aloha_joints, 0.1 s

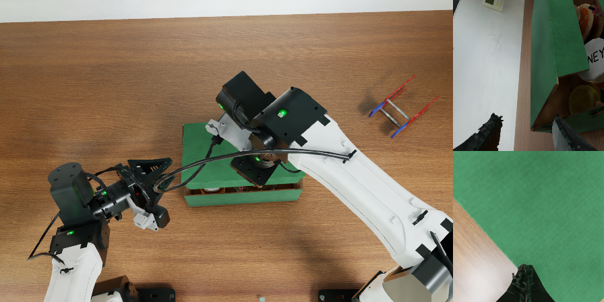R joints 41 97 93 -77 -2 -13, 253 -16 195, 10 14 -99, 81 -58 0, 0. L joints 14 57 17 7 66 102, 253 155 158, 55 -80 -22, -39 -2 -92, 40. Camera 17 12 867, 36 3 -93, 0 -100 -3
[0.236, 1.003, 0.298, 0.125, 1.153, 1.774, 0.42, 0.719, 1.691, 1.632, -1.335, -0.043, -0.220, 0.00]

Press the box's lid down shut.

[0.256, 1.000, 0.276, 0.144, 1.109, 1.751, 0.43, 0.698, 1.670, 1.594, -1.291, -0.055, -0.233, 0.00]
